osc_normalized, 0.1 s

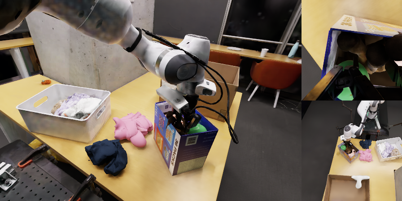R 688 -295 208, 2 -2 -100, 48 88 -1, 49. Camera 186 -432 626, 74 43 -52, 53 -85 5

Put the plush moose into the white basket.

[0.000, 0.000, 0.000, 0.000, 0.000, 0.000, -0.12]
